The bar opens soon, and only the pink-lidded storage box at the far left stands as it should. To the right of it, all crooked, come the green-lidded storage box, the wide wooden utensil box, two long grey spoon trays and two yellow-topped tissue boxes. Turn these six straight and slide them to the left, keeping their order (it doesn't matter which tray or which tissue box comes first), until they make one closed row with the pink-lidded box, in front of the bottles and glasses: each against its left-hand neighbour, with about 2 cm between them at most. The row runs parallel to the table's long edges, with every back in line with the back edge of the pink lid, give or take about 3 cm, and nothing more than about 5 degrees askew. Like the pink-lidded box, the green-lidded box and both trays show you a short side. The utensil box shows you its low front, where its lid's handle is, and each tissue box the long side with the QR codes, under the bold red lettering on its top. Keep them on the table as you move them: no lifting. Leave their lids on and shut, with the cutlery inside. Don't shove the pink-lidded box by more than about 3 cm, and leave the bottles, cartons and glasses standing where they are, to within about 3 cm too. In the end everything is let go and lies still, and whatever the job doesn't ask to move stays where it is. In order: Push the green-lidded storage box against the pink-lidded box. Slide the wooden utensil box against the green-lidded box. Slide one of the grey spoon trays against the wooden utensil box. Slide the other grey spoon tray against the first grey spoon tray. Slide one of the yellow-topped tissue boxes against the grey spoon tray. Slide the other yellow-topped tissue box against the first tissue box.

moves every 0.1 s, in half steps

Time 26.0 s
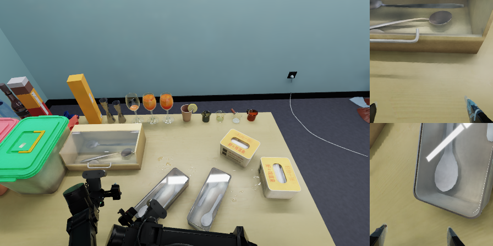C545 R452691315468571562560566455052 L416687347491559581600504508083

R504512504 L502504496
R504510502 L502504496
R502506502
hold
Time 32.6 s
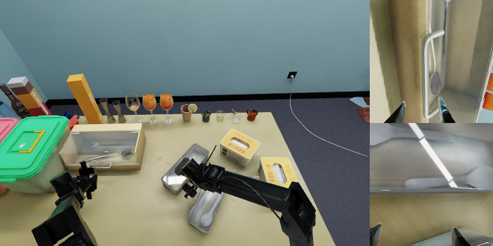C545 R509700358483585550564471571061 L396695368501551586498414551031

R492502496 L496498502
R494502498
R496500500
hold
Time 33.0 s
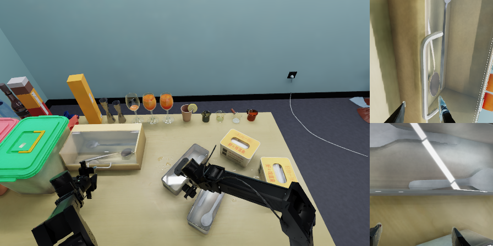C545 R508700358481585549564472572061 L396695368501551586498414551031

hold
hold
L499506510
L499512520
L498514526
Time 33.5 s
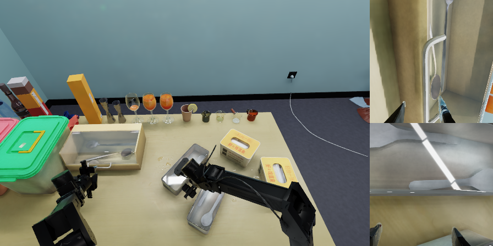C545 R508700358481585549564472572061 L395697371500552586498414552031

L498510524
L499506520
L499504514
L501504512
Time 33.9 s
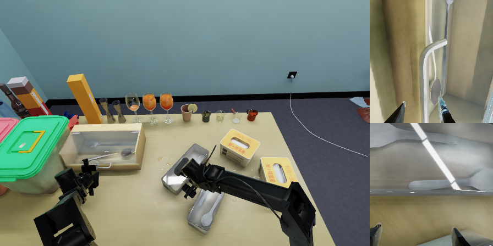C545 R508700358481585549564472572061 L395699374500552586498414551031

L499506512
L499506514
L499504514
L501500508502500500469
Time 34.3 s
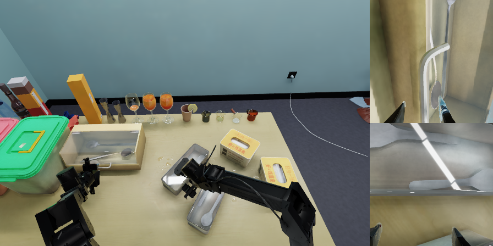C545 R508700358481585549564472572061 L395700376500551586498414551025

L502500504502500500469
L500500502500500500483
hold
hold
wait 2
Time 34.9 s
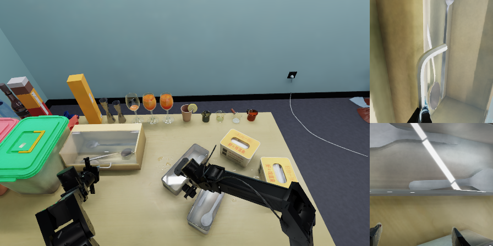C545 R508700358481585549564472572061 L395700376500551586498414551000

hold
hold
hold
L500500500500500500530
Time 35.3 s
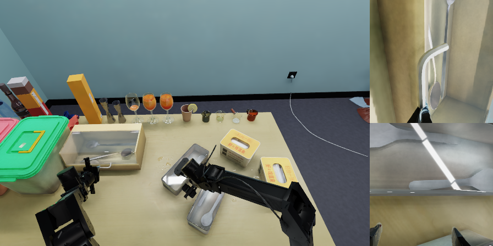C545 R508700358481585549564472572061 L395700376500551586498414551004

L500500500500500500530
L500500500500500500521
hold
hold
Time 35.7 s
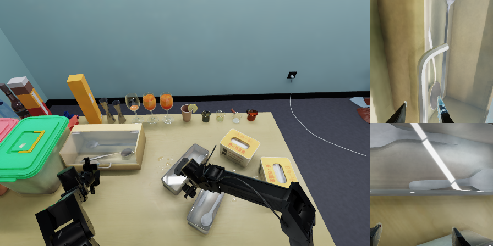C545 R508700358481585549564472572061 L395700376500551586498414551029

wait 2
L501490482
L500480466
L508466462499502508500
L516462471497504516500
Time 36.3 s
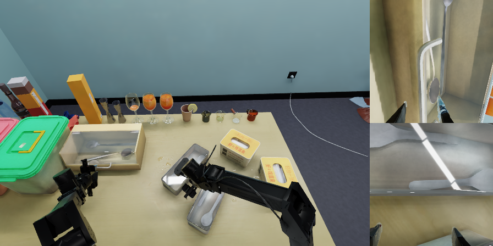C545 R508700358481585549564472572061 L395695372498552586500414552029

L528462494492504528500
L535464510488502537500
L539462520485502541510
L531458522485500543510
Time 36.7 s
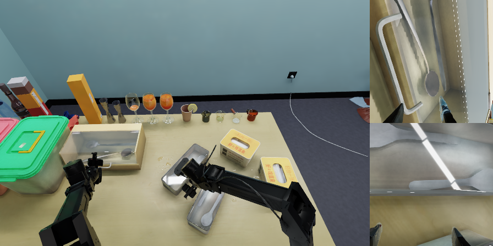C545 R508700358481585549564472572061 L403688374489556582520420557036

L527460522485500543512
L529462522485500543508
L529462524485500543511
L526460526485500543508
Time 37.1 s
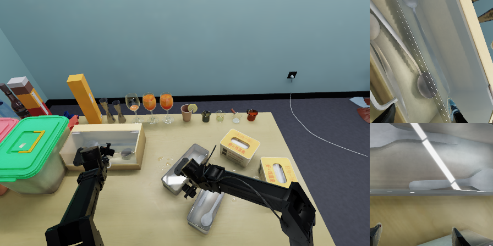C545 R508700358481585549564472572061 L409680380475558578541434563050

L526464528485500543511
L526472530485500543508
L528478532483500543512
L526476534485500543508
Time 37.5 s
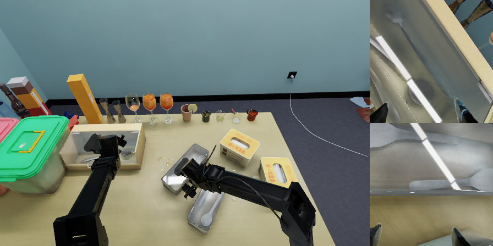C545 R508700358481585549564472572061 L416674387462556574557452566064

L528480536485500543512
L528486538485498543508
L532492540483498543512
L531494542483498545509
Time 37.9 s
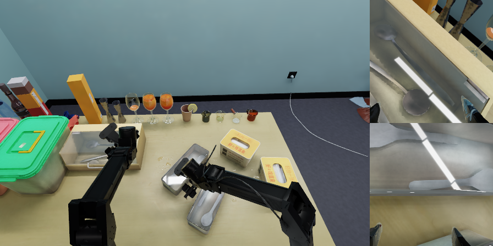C545 R508700358481585549564472572061 L424672396449551570568475568078

L531498544483498545511
L531500544485498545507
L531504544485496543500
L533504548485496543500
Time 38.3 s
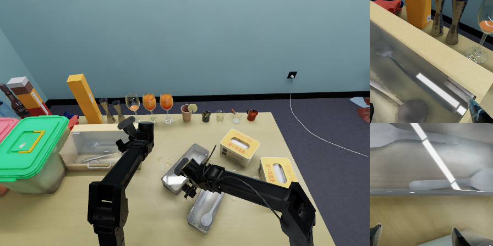C545 R508700358481585549564472572061 L432674405437542566573501569087

L531504550485496543500
L529506548485496545500
L525510548485494543500
L521510547485494543500
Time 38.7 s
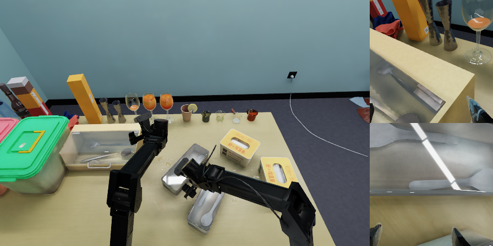C545 R508700358481585549564472572061 L439677416428531562569526567087

L508504529490494527500
L502502524492494526500
L502498526492494526500
L502506528490494525500
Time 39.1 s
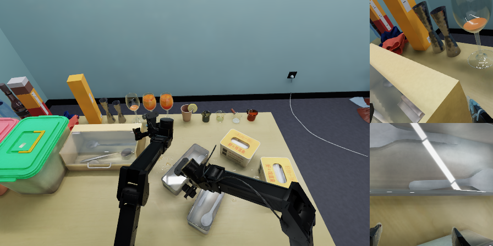C545 R508700358481585549564472572061 L441679422422522559562541566087

L505504516493496518500
L501500512495496514500
L499496512497494514500
L499500512495494512500
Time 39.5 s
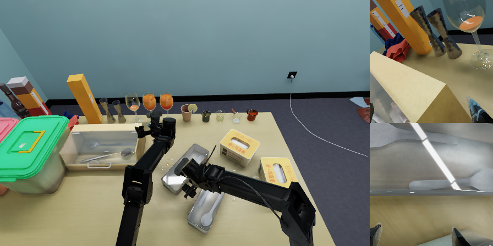C545 R508700358481585549564472572061 L442681425420518557558550565087

L499504510495496512500
L499502510495496512500
L499500510495496512500
L499500508495496510500
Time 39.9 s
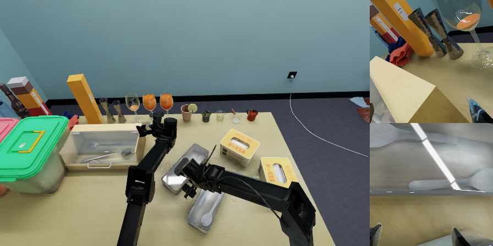C545 R508700358481585549564472572061 L442682428419515556554555563087

L498498504500496506500
L498496500
L496494498
L498492498
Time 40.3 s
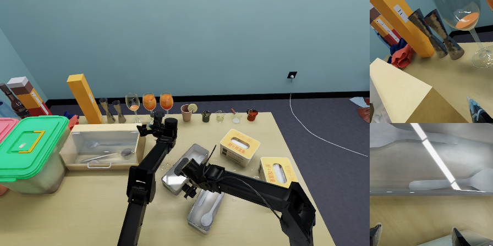C545 R508700358481585549564472572061 L442683428418514555552558563087

L498494498
L496494498
L498496498
hold
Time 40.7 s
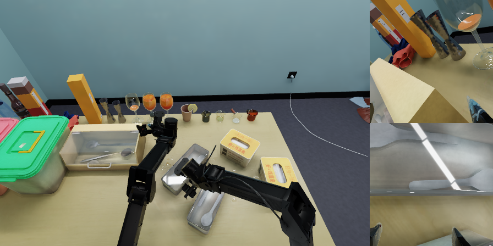C545 R508700358481585549564472572061 L442682428417513555551558564087

hold
hold
L483498511
L469498520
L454500523
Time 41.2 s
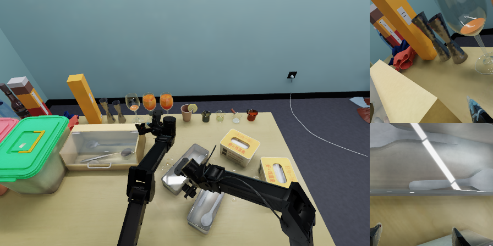C545 R508700358481585549564472572061 L439681430417512554551557565087

L449506521
L455504509
L464502500
L461498489498496502500
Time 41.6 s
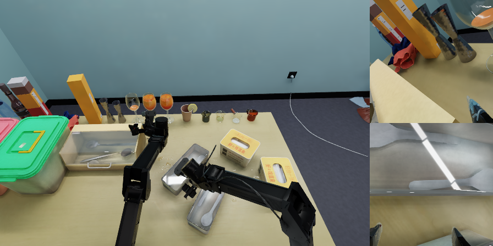C545 R508700358481585549564472572061 L431684431417513554551558564087

L455484485500488502500
L449484479500484504500
L442484472500482504500
L440486466500482504500
